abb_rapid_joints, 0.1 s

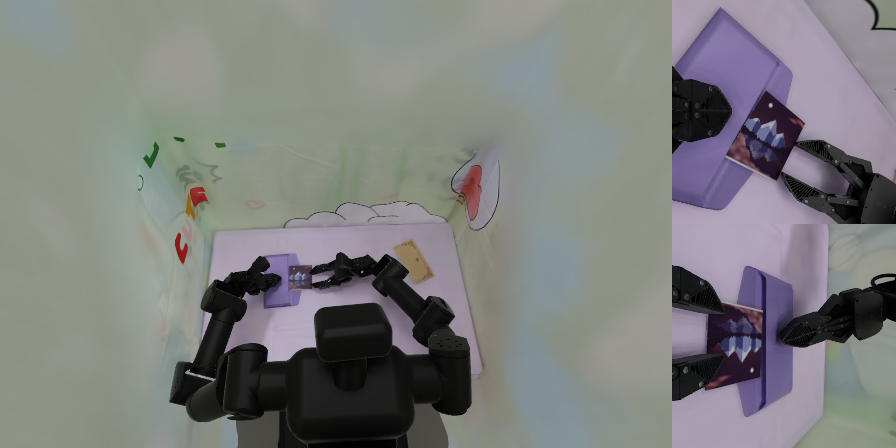R joints -35 -13 53 -52 -11 -10 54, 437 105 15, -4 89 -46, 100 5 1, 45. L joints 2 37 -8 -105 -5 36 -55, 429 241 27, 36 -53 -76, -83 -56 0, 0. Camera -93 30 1410, 48 -1 -88, -3 -100 0
T_ROB_R: MoveAbsJ [-34.5,-13.4,52.8,-51.6,-11.3,-10.3,54.1], vmax, fine, tool0;
T_ROB_R: g_MoveTo 44.9;
T_ROB_L: MoveAbsJ [1.8,37.2,-7.9,-105.5,-4.6,36.2,-55.2], vmax, fine, tool0;
T_ROB_L: g_MoveTo 0.0;

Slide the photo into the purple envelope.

T_ROB_R: MoveAbsJ [-35.1,-11.3,53.6,-50.4,-10.5,-9.3,53.2], vmax, fine, tool0;
T_ROB_R: g_MoveTo 44.1;
T_ROB_L: MoveAbsJ [2.1,37.1,-7.9,-105.5,-4.6,36.5,-55.0], vmax, fine, tool0;
